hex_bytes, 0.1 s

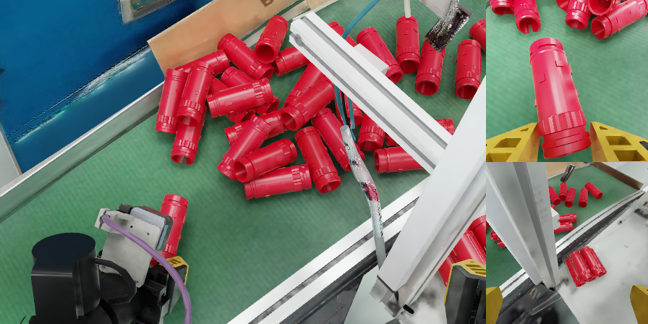R 225 466 181, 4 54 84, 100 1 -6, 93. L -100 717 303, 39 56 73, 90 -6 -43, 34. Camera 777, 0 85 52, 100 0 0

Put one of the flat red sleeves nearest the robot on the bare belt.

8008008008008008000007408077C27C880E7E6CEA
